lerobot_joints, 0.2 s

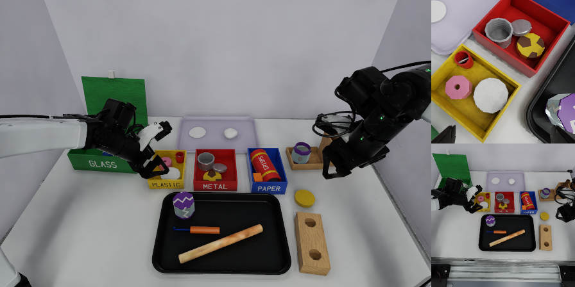R joints 27 82 87 -80 0 0, 251 -269 241, 23 12 -97, -46 89 0, 66. L joints -25 99 68 -23 19 22, 377 173 128, 37 -52 -77, -80 -60 2, 86. Camera -169 5 677, 75 0 -66, 1 -100 1
{"right_j1.pos": 27.5, "right_j2.pos": 81.5, "right_j3.pos": 86.8, "right_j4.pos": -80.5, "right_j5.pos": 0.1, "right_j6.pos": 0.4, "right_grip.pos": 71, "left_j1.pos": -25.0, "left_j2.pos": 99.1, "left_j3.pos": 67.6, "left_j4.pos": -22.8, "left_j5.pos": 19.2, "left_j6.pos": 21.6, "left_grip.pos": 91}

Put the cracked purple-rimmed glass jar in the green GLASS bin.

{"right_j1.pos": 27.5, "right_j2.pos": 81.5, "right_j3.pos": 86.8, "right_j4.pos": -80.5, "right_j5.pos": 0.1, "right_j6.pos": 0.4, "right_grip.pos": 72, "left_j1.pos": -35.4, "left_j2.pos": 97.7, "left_j3.pos": 66.1, "left_j4.pos": -31.8, "left_j5.pos": 17.3, "left_j6.pos": 29.8, "left_grip.pos": 91}
